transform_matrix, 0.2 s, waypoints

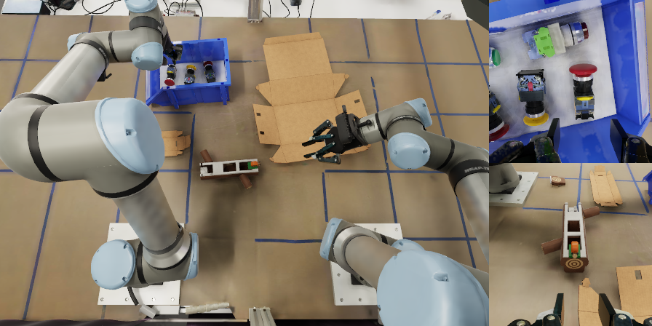R 328 -151 173, -7 76 -64, 100 9 0, 36. L 682 320 142, 19 5 -98, 10 99 7, 51. Camera 28 52 959, 31 -1 -95, 0 -100 1
right matrix: -0.056 0.996 -0.071 0.328 0.640 0.090 0.763 -0.151 0.766 -0.003 -0.642 0.173; gripper: 0.036
left matrix: -0.977 0.104 0.187 0.682 0.115 0.992 0.048 0.320 -0.181 0.069 -0.981 0.142; gripper: 0.051

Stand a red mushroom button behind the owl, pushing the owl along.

right matrix: -0.055 0.996 -0.070 0.328 0.639 0.089 0.764 -0.151 0.767 -0.003 -0.641 0.173; gripper: 0.035
left matrix: -0.968 0.130 0.215 0.689 0.145 0.988 0.057 0.323 -0.205 0.086 -0.975 0.119; gripper: 0.052
